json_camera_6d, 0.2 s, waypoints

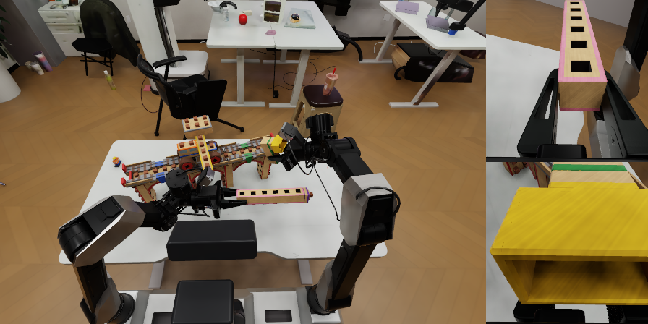R 100 -27 731, -74 3 68, 45 -73 51, 31. L -1 104 637, 100 -4 -3, 0 59 -81, 31. Camera 804, 1 -63 -78
{"right": {"position": [0.100, -0.027, 0.731], "rotation": [-0.509, -0.680, -0.528, 0.445, -0.733, 0.515], "gripper": 0.031}, "left": {"position": [-0.001, 0.104, 0.637], "rotation": [-0.049, -0.804, -0.592, -0.002, 0.593, -0.805], "gripper": 0.031}}

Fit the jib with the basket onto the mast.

{"right": {"position": [0.076, -0.028, 0.700], "rotation": [-0.427, -0.691, -0.583, 0.408, -0.722, 0.558], "gripper": 0.000}, "left": {"position": [-0.001, 0.104, 0.637], "rotation": [-0.049, -0.804, -0.592, -0.002, 0.593, -0.805], "gripper": 0.000}}
